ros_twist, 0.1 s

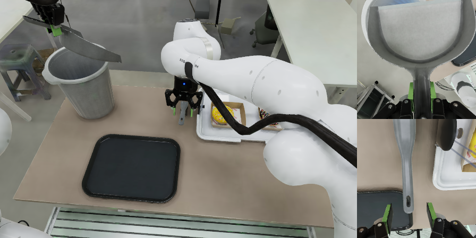R 517 29 116, -30 1 -95, -2 -100 0, 61. L 529 412 448, -7 9 -99, -54 -84 -4, 27. Camera -65 -3 823, 62 5 -79, 8 -100 0

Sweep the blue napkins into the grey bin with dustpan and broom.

right_twist: {linear: {x: -0.114, y: -0.028, z: 0.088}, angular: {x: -0.05, y: -0.02, z: -0.07}}
right_gripper: {position: 0.071}
left_twist: {linear: {x: 0.015, y: -0.150, z: -0.001}, angular: {x: -0.08, y: -0.19, z: 0.12}}
left_gripper: {position: 0.000}
